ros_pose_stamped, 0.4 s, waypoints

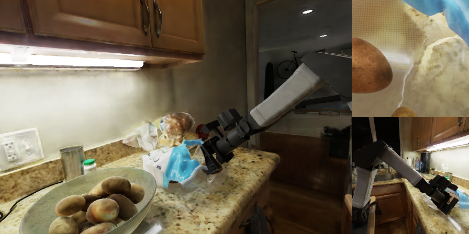R 459 -197 20, 75 -14 -64, -17 -98 1, 74. Camera 240 405 343, 52 -84 -17, -86 -51 -9
pose: {position: {x: 0.4591, y: -0.1971, z: 0.0199}, orientation: {x: 0.903, y: -0.078, z: 0.421, w: 0.040}}
gripper: {position: 0.0740}

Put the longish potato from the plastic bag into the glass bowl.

pose: {position: {x: 0.4598, y: -0.1963, z: 0.0185}, orientation: {x: 0.903, y: -0.076, z: 0.421, w: 0.037}}
gripper: {position: 0.0171}
